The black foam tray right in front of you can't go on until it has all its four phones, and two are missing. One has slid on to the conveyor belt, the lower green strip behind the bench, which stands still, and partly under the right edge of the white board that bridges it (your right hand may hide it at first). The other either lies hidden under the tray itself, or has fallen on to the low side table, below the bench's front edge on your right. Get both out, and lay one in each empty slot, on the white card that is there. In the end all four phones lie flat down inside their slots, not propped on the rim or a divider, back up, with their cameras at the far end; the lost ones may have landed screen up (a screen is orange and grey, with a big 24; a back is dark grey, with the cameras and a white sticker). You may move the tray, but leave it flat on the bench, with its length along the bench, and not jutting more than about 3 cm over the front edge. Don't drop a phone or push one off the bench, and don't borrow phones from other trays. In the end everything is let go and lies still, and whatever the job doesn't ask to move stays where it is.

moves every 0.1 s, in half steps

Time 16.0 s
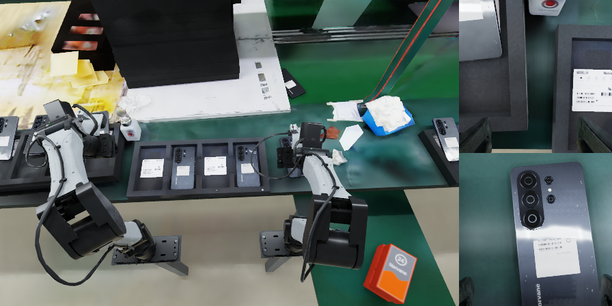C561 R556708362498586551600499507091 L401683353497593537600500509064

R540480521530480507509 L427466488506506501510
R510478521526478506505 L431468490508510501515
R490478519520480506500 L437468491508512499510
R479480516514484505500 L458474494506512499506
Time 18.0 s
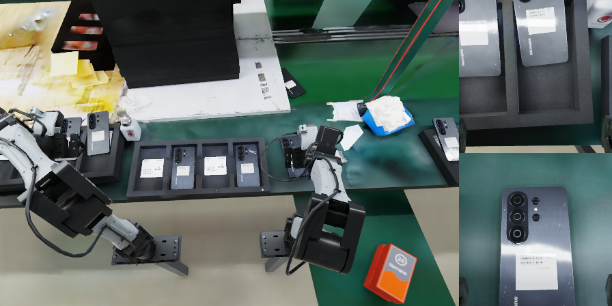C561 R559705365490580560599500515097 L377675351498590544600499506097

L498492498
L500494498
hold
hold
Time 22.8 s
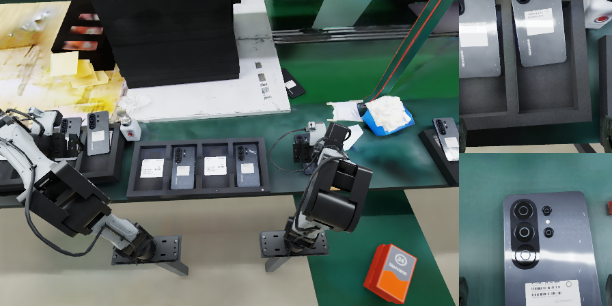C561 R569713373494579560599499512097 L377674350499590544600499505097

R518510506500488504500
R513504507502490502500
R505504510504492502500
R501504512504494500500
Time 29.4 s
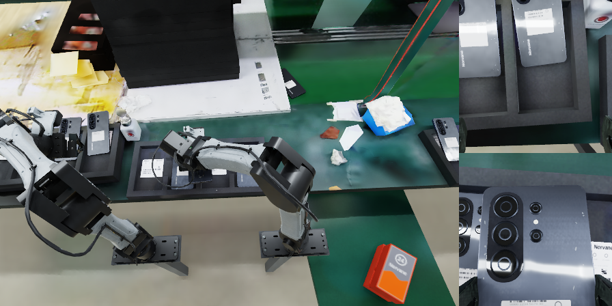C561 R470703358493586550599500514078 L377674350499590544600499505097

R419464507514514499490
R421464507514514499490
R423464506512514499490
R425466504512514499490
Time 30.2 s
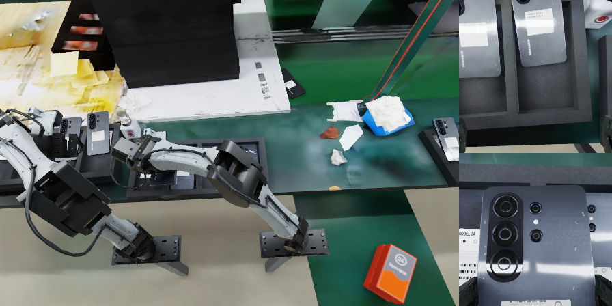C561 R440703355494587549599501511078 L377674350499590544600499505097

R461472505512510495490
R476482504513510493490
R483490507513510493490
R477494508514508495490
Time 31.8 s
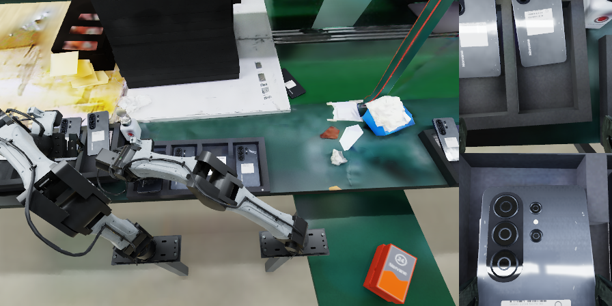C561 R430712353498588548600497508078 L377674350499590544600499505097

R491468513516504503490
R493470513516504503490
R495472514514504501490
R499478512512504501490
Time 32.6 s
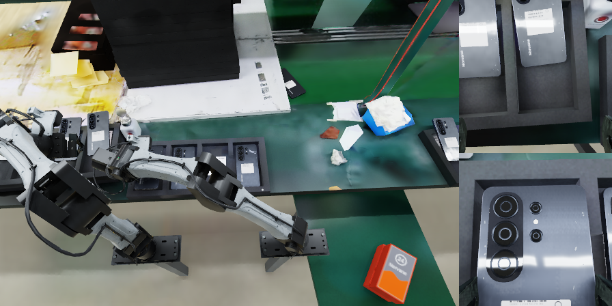C561 R429707355498584555600498506078 L377674350499590544600499505097

R500504498
R500502498
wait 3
R494506496
R493514493496502500490
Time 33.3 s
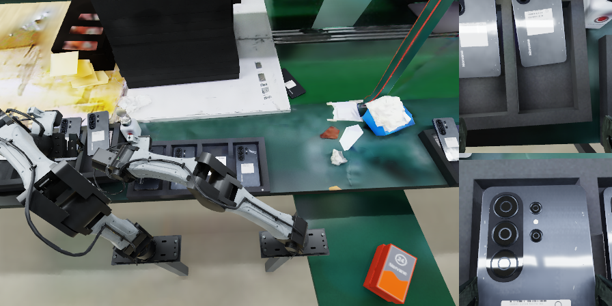C561 R429708355499584555600498506078 L377674350499590544600499505097

R492524495
R496532498492502499490
R502532500492500499490
R502530504494500501490
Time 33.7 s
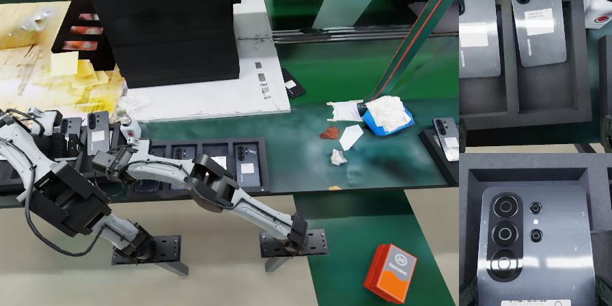C561 R428711355500584554600497505078 L377674350499590544600499505097

R501524512494500503490
R501522516494498501490
R500516518494498501490
R503520516502500500490
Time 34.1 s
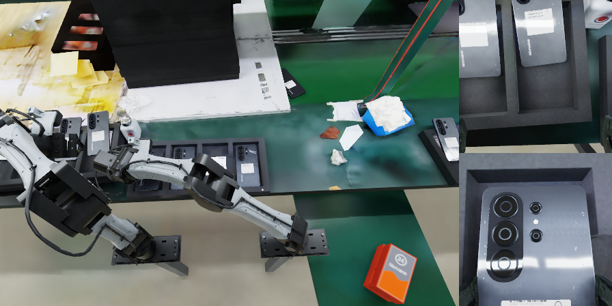C561 R428713356499584554600498505078 L377674350499590544600499505097

R503524514508498501490
R501526508516498501490
R503524508520498502490
R507518511522500500490
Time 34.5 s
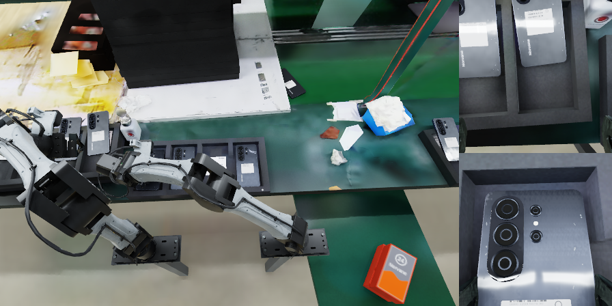C561 R428715356498582558600499505078 L377674350499590544600499505097

R507516511516500499490
R507518511510500497490
R507518511506500497490
R507520511
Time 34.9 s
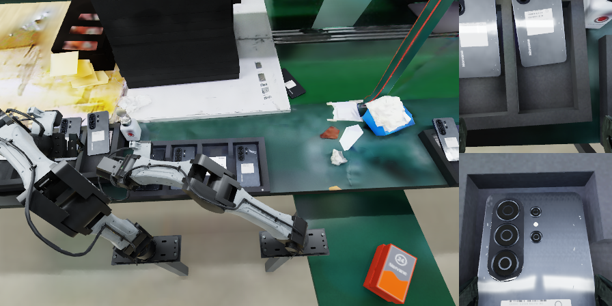C561 R428715357497579562600499505079 L377674350499590544600499505097

R507520509
R507518509
R507518507
R507518507
R508518505
R506518504
R506518504
R508518505
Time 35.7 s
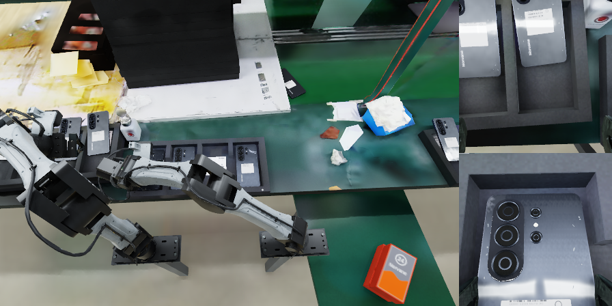C561 R428715357497578563600499506079 L377674350499590544600499505097

R507518507
R506518504
R506518502
R506518502
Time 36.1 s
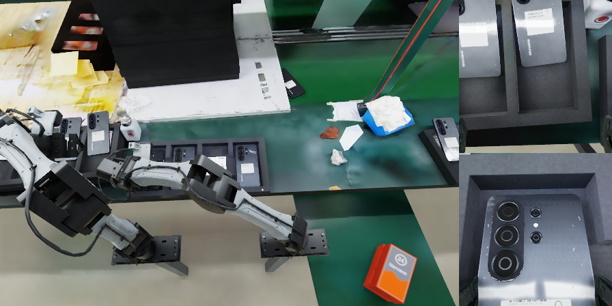C561 R428715357497577564600499506079 L377674350499590544600499505097

R504506504
R502496504500498498490
R503496510
R503494516
R503494516
R505494516
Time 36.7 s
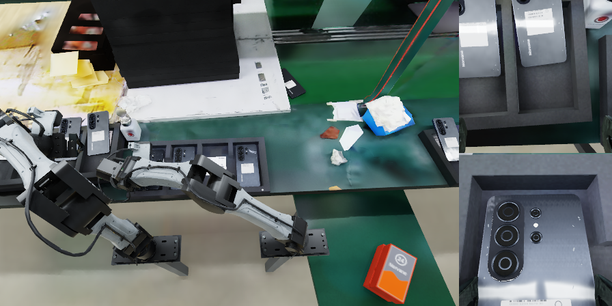C561 R428715357497577564600498507078 L377674350499590544600499505097

R505500516504502498490
R507504515510502499490
R507508515514502501490
R509512515518502500490
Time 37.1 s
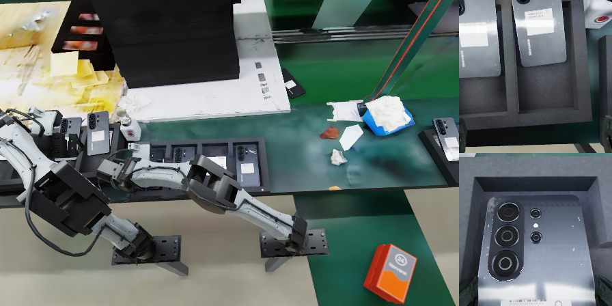C561 R427715357496575566600499507079 L377674350499590544600499505097

R507514513520502500490
R507518511518502498490
R507520511512502497490
R507520511508502497490
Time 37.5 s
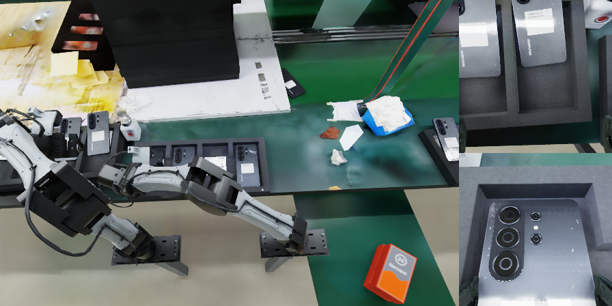C561 R428714357496569572600499507078 L377674350499590544600499505097

R507522511
R507522511
R507522511
R507522511
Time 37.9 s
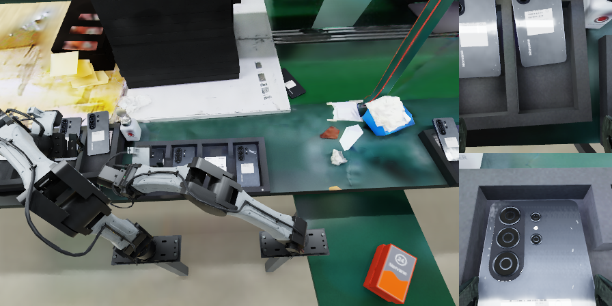C561 R428714357496568573600499507079 L377674350499590544600499505097

R507522511
R507522511
R507522511
R507522511
R507522511
R507522511
R507522511
R507504513
R505484514
R504480518
R504478524
R504478524
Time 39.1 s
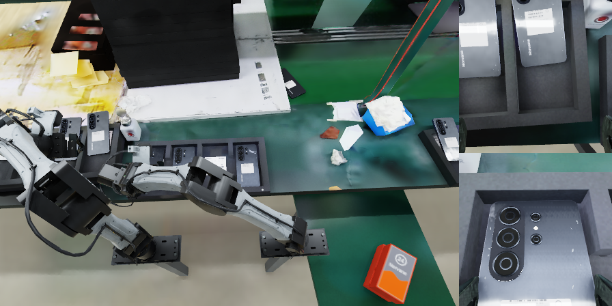C561 R428714358497568573600498506078 L377674350499590544600499505097

R500480522
R499484514
R499484512
R499490512
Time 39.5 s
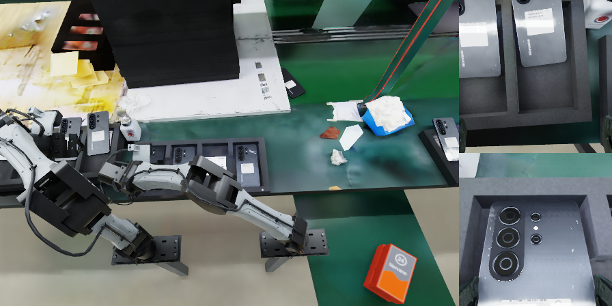C561 R428714359498568573600497506078 L377674350499590544600499505097

R499494512
R499502510
R499508508
R499510508
R499516506
R499522506
R500522504
R500522502
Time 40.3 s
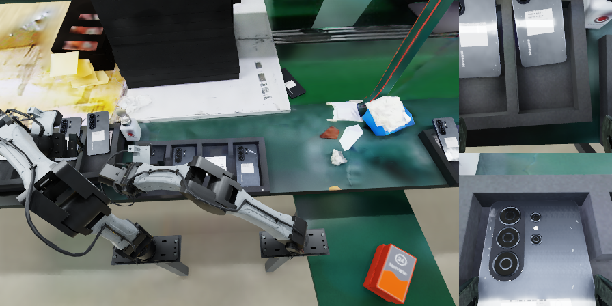C561 R428715359497567574600497506078 L377674350499590544600499505097

R502522500
R500522500
R500522500
R500522500494500501490
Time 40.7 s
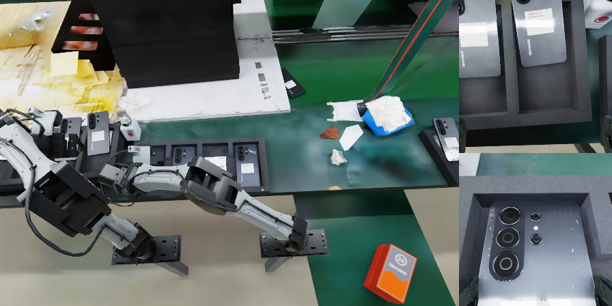C561 R428715359497567575600497506078 L377674350499590544600499505097

R500522500494500501490
R500522500494498499490
R500522500
R500520500
R502522500
R500520500
R500520500494500501490
R500520500494500501490
R500520500494500499490
R500520500494498499490
R502514500494498499490
R502510498494498499490
R502510498494500499514
R502510498494500499508
R502508498494498499507
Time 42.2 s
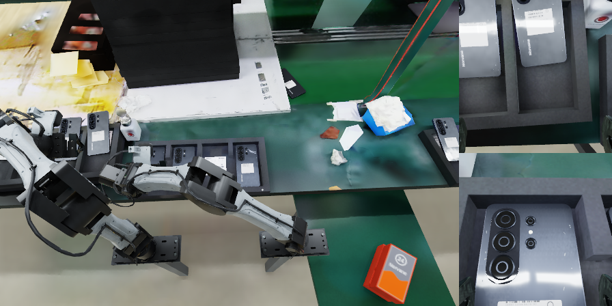C561 R429714359499566575600495505087 L377674350499590544600499505097

R494512498492498505500
R494512498492498505500
R494512498492498505500
R494512498492498503500
R496486498492498503500
R496460498492498503500
R510430503492498505500
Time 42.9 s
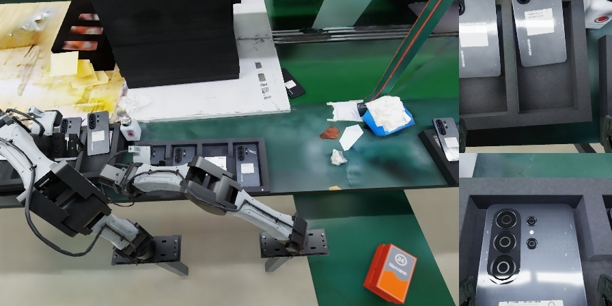C561 R429714359499566575600496505086 L377674350499590544600499505097

R525402510492498503500
R549388518494498503500
R568382524494496503500
R578408527494494501500
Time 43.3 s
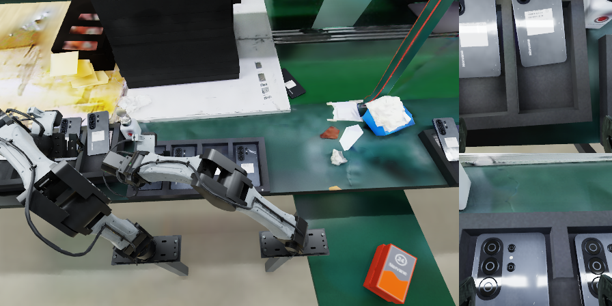C561 R434704362499567574600497505086 L377674350499590544600499505097

R576438530494490501500
R570464532492488501500
R566476532492484503500
R559474533494484505500
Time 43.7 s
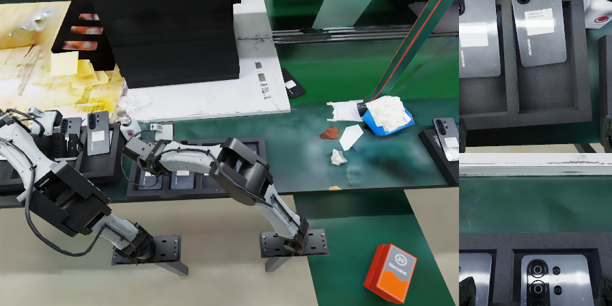C561 R449700369500569573600494506086 L377674350499590544600499505097

R557468533495482510500
R551462534497482510500
R551464534497482510500
R549466536497482510500
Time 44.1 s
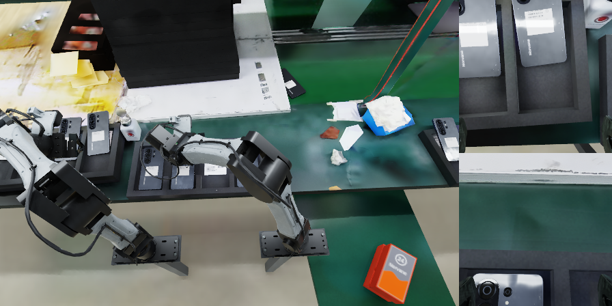C561 R464700376498571571599493510086 L377674350499590544600499505097

R551470534497480510500
R553470535497480510500
R551470534497480510500
R549468536499480510500
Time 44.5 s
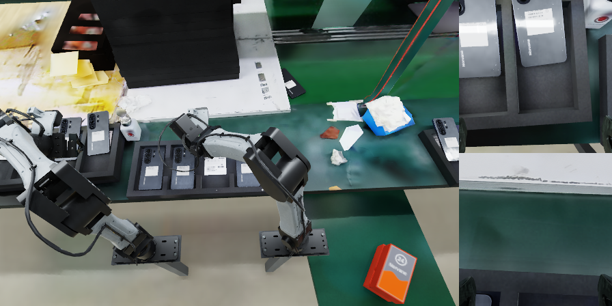C561 R477701383496572569599493513086 L377674350499590544600499505097

R547470534499478510500
R549470534499478510500
R549470534499478510500
R547468534501476510505
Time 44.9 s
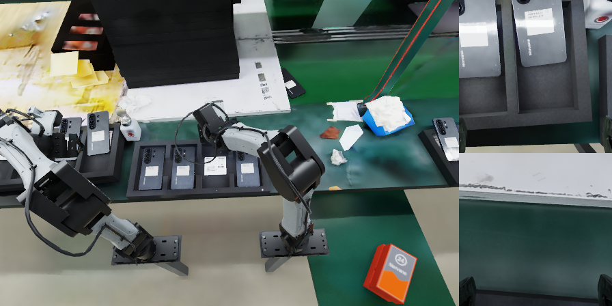C561 R490701389493574567598494516087 L377674350499590544600499505097

R547470534501476510505
R545470532501476510500
R545470534501476510500
R545470534501476510500
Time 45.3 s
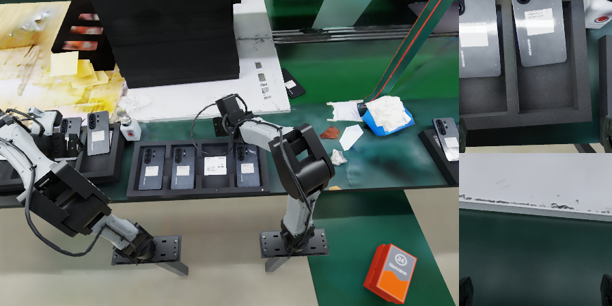C561 R502702396490576565598495520090 L377674350499590544600499505097

R545470534501474508500
R545470532503474508500
R543470534503474508500
R543470536503474508500
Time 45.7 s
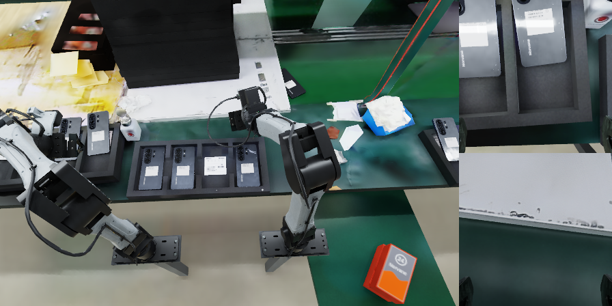C561 R513702401488577563597496524090 L377674350499590544600499505097

R543470538503474508500
R542470544503476508500
R543476542501476508500
R543482538499474508500
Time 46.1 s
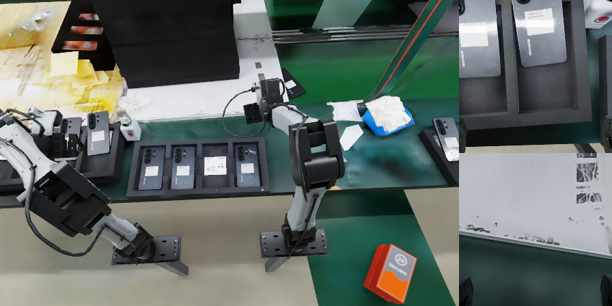C561 R527701409484576563596496528090 L377674350499590544600499505097

R545486536498474506500
R545486536498474506505
R545484536497474508505
R543486532497474508500
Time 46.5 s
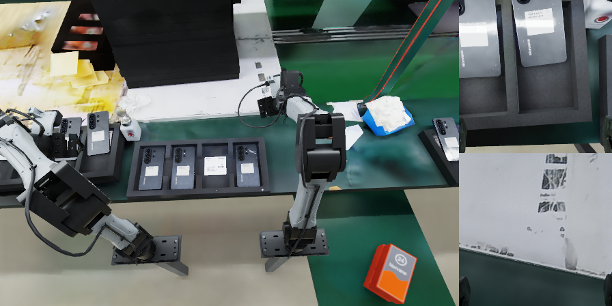C561 R539701416482577561594496533094 L377674350499590544600499505097

R545486532497476508500
R544486530497476508500
R543486532497476508500
R546486530497476508500
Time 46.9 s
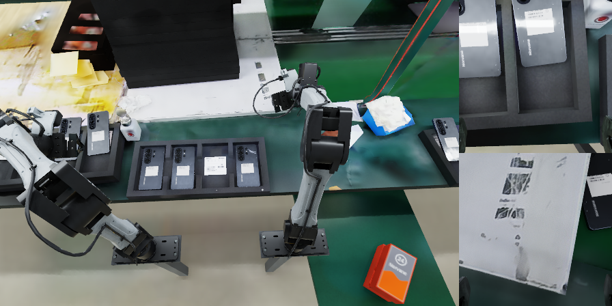C561 R552702423480578560593496537094 L377674350499590544600499505097

R546488530497476510500
R546488528495476510500
R546488528495476510500
R542494528495476510500
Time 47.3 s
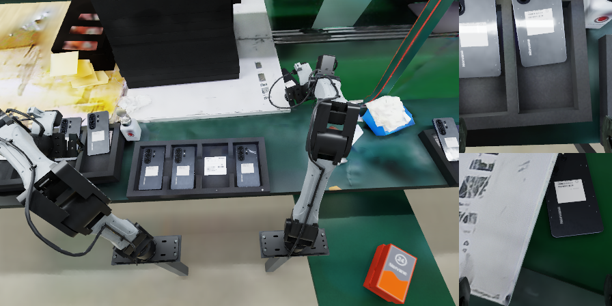C561 R563702430478578558591496541094 L377674350499590544600499505097

R538498527495476512500
R528514530495478512500
R517522534495480512500
R496516518495482514500
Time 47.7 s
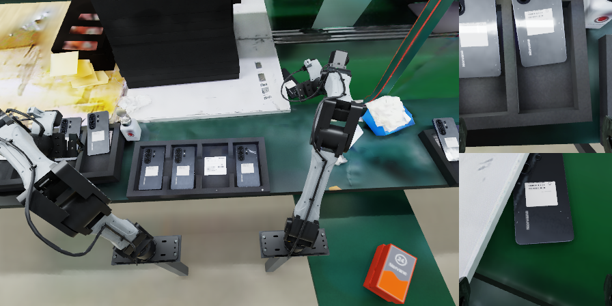C561 R574707439475579556589496546094 L377674350499590544600499505097

R485516515495484514500
R479512514497486514500
R480508520501488512500
R479510516501490512500
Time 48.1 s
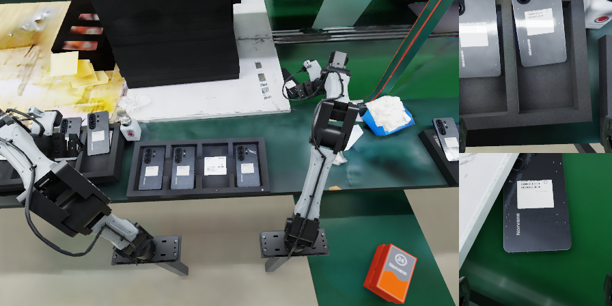C561 R575712443474580554588497548094 L377674350499590544600499505097

R477508510499490512500
R475500512501490512500
R475496510501490512500
R473494508501492512500
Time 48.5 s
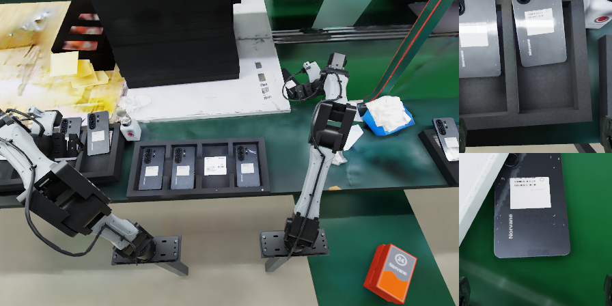C561 R576715445474580554588497548094 L377674350499590544600499505097

R475494508501492512500
R475496508501492512500
R475494506501492512500
R474492500499492512500
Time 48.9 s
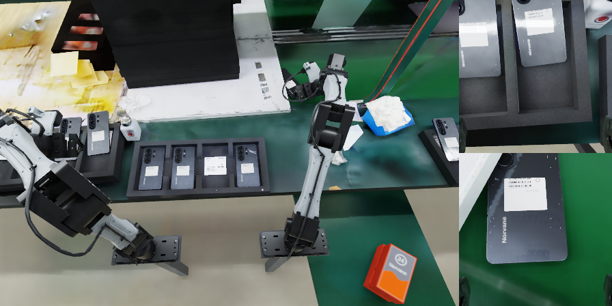C561 R576717446474580554588497548094 L377674350499590544600499505097

R474488498499492512500
R474482498501492512500
R474482498501492512500
R474482498501492512500
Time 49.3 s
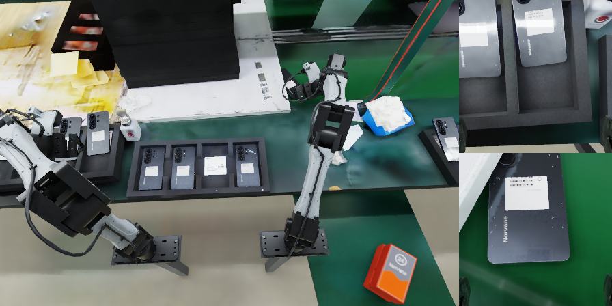C561 R576717446472580553588498548094 L377674350499590544600499505097

R476484498501492510500
R480488500501494508500
R486494499499496506500
R490498499
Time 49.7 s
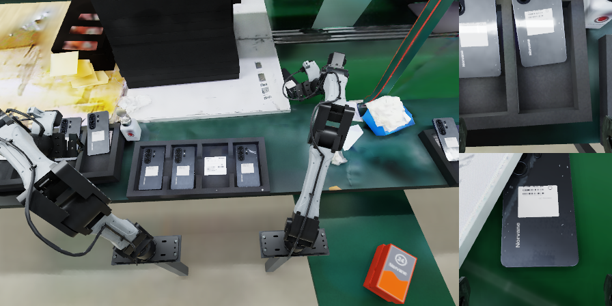C561 R573715446468578553586501550094 L377674350499590544600499505097

R494500499
R498504500
R500506500
R502506498
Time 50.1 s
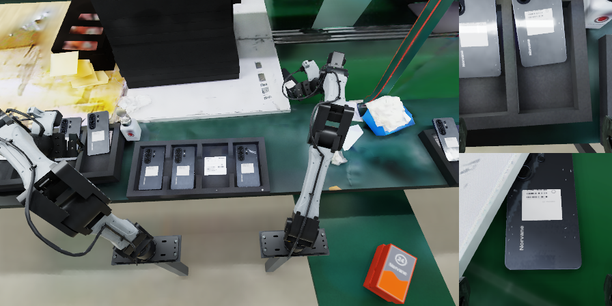C561 R573715446467578553586502551094 L377674350499590544600499505097

R502504500
hold
hold
hold
hold
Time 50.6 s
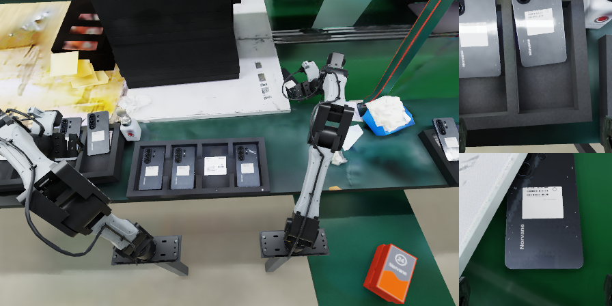C561 R573715446467578552586502551094 L377674350499590544600499505097

hold
hold
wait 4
R499518512504500500500
R496532524506500502500
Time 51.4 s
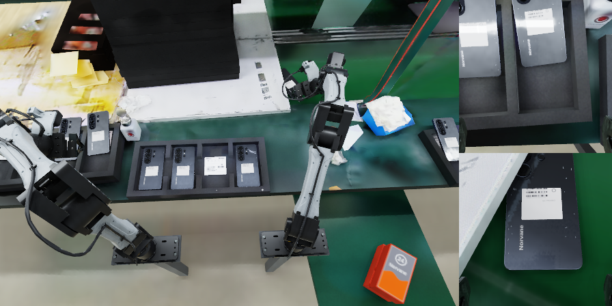C561 R573715446467578553586502551094 L377674350499590544600499505097

R496532526508500503500
R494532528508500503500
R492520527510500505500
R494508526510500503500
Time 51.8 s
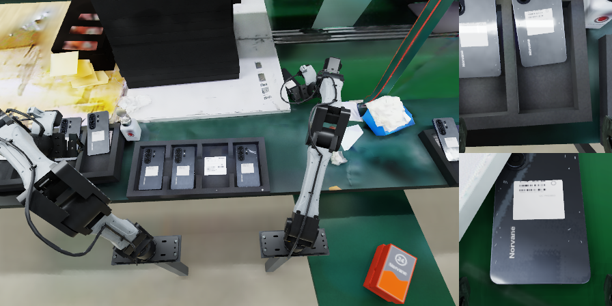C561 R572723449467578553586502551094 L377674350499590544600499505097

R492506523510500503500
R492504519508500503500
R492504519508500503500
R493508517508500505500
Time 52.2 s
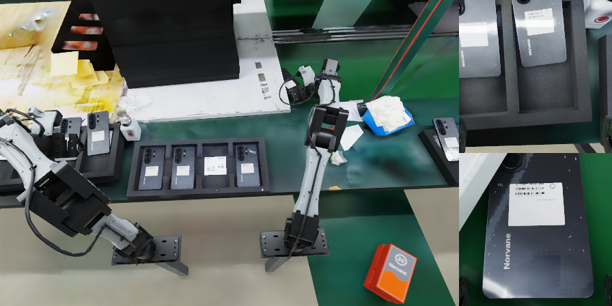C561 R572725451467577554586501551094 L377674350499590544600499505097

R493510515506500504500
R495510516506500502500
R493508513506500502500
R493502509
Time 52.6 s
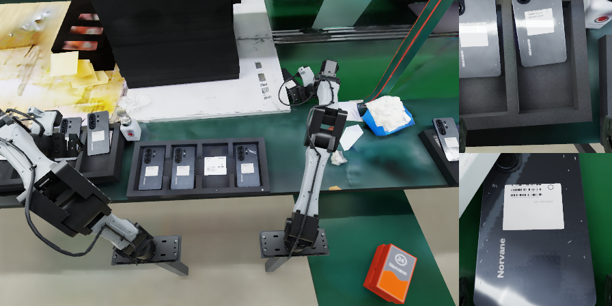C561 R572727452467576555586501550094 L377674350499590544600499505097

R493502507
R496504504
R496504504
R496504504
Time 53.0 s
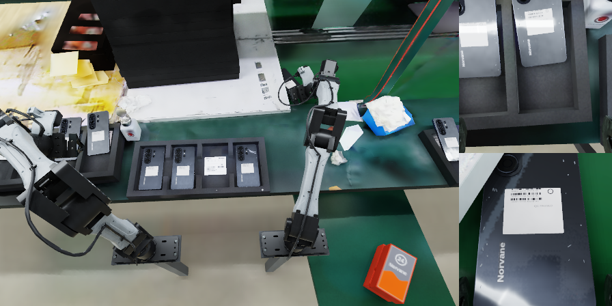C561 R571727453467576557586500550094 L377674350499590544600499505097

R496504502
R496506500
R496506498
R496504498
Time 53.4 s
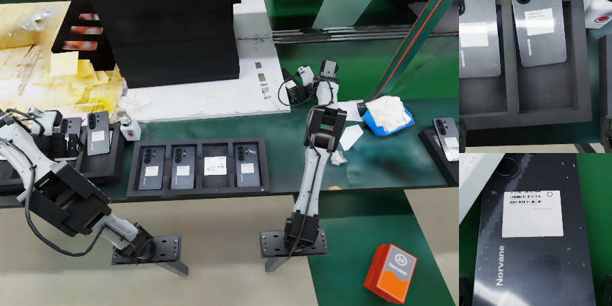C561 R571727453467575557586500550094 L377674350499590544600499505097

R498504498
hold
R498502498
R498502498
R498502498
R500502498
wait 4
R498502498498500500460
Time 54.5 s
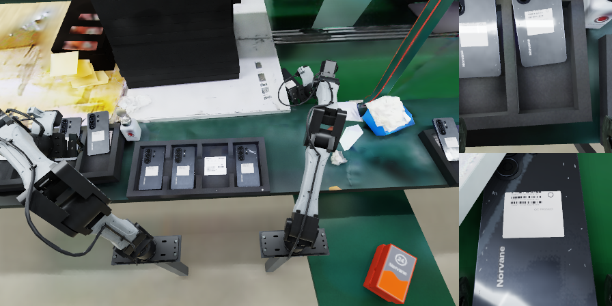C561 R571727453466575557586500550094 L377674350499590544600499505097

R500502498498500500460
R500502498498500500460
R500502498500500500460
R500502498500500500460
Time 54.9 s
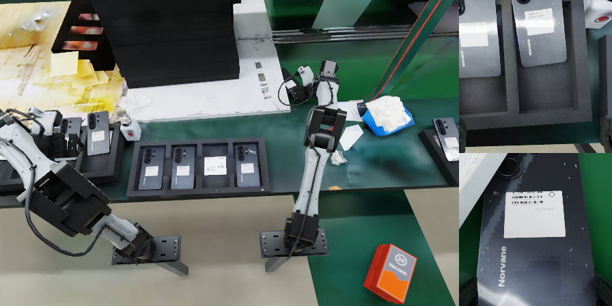C561 R571727453466575557586501550078 L377674350499590544600499505097

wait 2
R502484498
R502464500
R517462507500516500490
R535458519500532500490
R550452528502546498490
